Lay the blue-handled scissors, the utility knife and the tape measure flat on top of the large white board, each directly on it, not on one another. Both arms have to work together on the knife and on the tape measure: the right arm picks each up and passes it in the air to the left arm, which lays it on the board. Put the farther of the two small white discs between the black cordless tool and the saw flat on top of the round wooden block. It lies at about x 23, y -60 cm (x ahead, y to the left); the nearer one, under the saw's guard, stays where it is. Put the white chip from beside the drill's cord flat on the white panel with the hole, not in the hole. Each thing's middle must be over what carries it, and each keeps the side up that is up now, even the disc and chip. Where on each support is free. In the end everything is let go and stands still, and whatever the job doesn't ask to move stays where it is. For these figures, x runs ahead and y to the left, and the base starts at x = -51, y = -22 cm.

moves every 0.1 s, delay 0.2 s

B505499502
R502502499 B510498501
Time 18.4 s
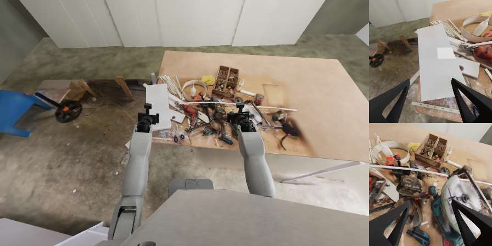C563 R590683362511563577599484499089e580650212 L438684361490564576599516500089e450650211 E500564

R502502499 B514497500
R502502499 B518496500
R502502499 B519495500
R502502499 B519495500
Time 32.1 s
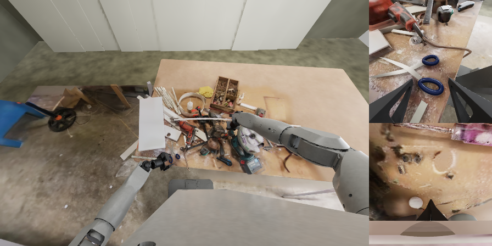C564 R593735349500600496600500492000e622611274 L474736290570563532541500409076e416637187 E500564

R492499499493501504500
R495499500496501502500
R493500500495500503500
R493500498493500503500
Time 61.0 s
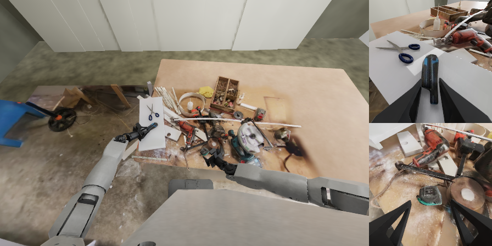C564 R540724299451562562579500562084e642619232 L427714344562549561568504427037e407635216 E500564

L501502499
L501502499
L501502499
L501502499
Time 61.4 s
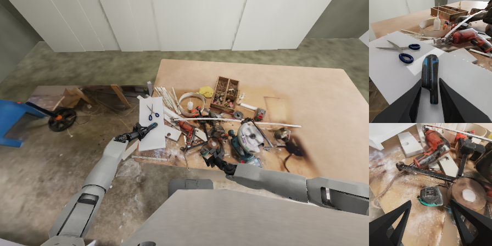C564 R540724299451562562578500562084e641619232 L427714344562550561568504427037e407635216 E500564

L501502499
L501501500
L501501500
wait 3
R499502500500501500500 L500500500500500500540
R498503500500502499500 L499500500500500500540
R498505500500503500500 L499500500500500500540
R498506499 L498500500500500500523
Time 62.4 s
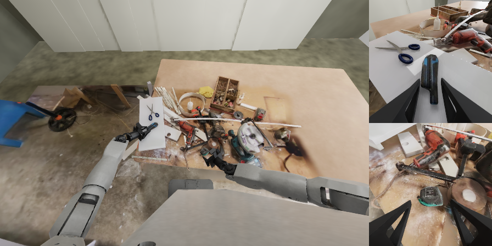C564 R539724300451562562579500562084e641619232 L427714344562550561569504427055e408636216 E500564

R500508499500503499500 L497489498500500500510
R501507499500504499500 L496478495
R500506499500503500500 L505473491500505501500
R499506500500503500500 L510477486499510502500
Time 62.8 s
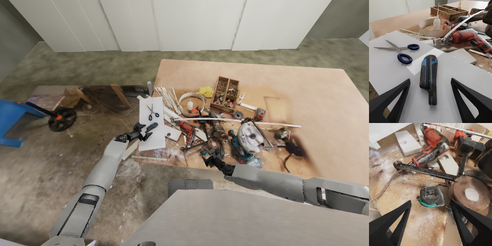C564 R539726300454562564580499559084e639621232 L428712344562550560568503427088e407635216 E500564

R501506501 L530483482499518503500
R500505501500502500500 L548487479499524504500
R499505501 L558488479499527504500
R500505501 L561484483499528504500
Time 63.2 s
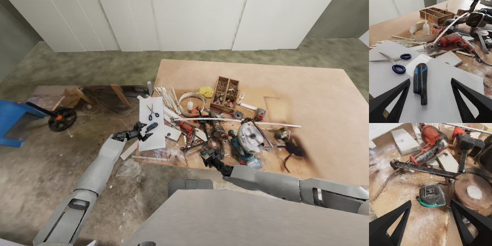C564 R538728300455561565582499557084e637623231 L436705338570553548554504416088e401632213 E500564

R500505501 L558481486500528504500
R500505501 L556481487500528504500
R500505502 L556483487500527504500
R499505502 L557483487500527503500
